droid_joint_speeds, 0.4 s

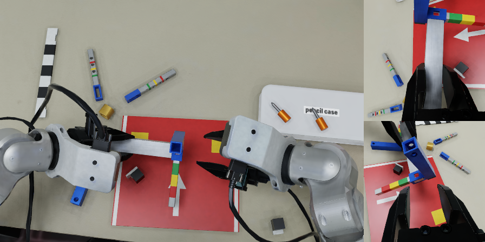R joints -39 -46 17 -17 19 37 65, 269 -26 128, 11 85 -52, 99 -4 13, 34. L joints -17 57 -16 -31 -6 20 -49, 259 94 92, 40 -66 -63, -88 -9 -46, 22. Camera 99 -29 689, 34 8 -94, 23 -97 0

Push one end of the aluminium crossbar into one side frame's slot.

[-0.14, 0.04, 0.18, 0.02, -0.11, -0.06, 0.04, 0.59, -0.07, 0.01, 0.00, 0.04, -0.14, 0.13, -0.14, 1.00]
